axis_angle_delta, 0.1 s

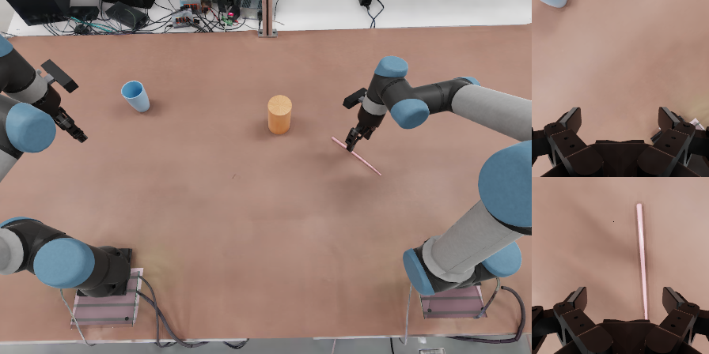R 384 -278 100, -24 10 -97, 61 -76 -23, 85. L 328 530 323, -1 -1 -100, -68 -74 1, 85. Camera -117 26 1033, 38 0 -92, -2 -100 -1

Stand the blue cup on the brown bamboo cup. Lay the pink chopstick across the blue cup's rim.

right position: -1.7 -3.1 0.2; rotation: -0.28 -0.88 0.37 13.4; gripper: 8.5
left position: 0.0 0.0 0.0
